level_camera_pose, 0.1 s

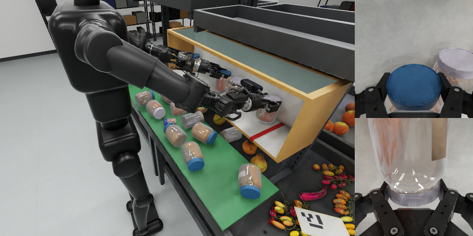R 417 447 679, 89 16 42, -43 0 90, 72. L 267 449 944, 95 29 -8, -9 0 -100, 71. Camera 769, -1 63 78, 100 1 0
R604612420589516542457500590072 L567612486595529492491500400071

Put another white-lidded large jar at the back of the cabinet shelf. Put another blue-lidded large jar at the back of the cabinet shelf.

R604613420589518542457500590038 L567612486595529492491500400036
